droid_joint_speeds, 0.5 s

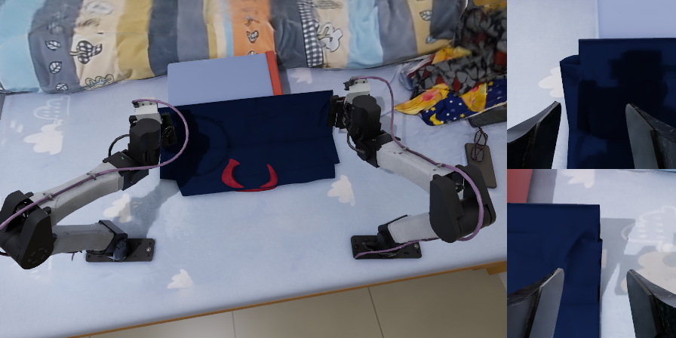R joints 22 79 42 17 15 5, 399 -280 169, 94 11 -33, 12 -99 0, 59. L joints -35 70 38 7 -38 -15, 340 278 170, 94 9 -33, 9 -100 -1, 59. Camera -209 -21 983, 44 1 -90, -1 -100 -2

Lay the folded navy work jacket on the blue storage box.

[-0.05, 0.54, -0.14, 0.89, -0.02, -0.06, 0.32, 0.13, 0.54, -0.25, 1.06, 0.08, 0.17, 0.32]
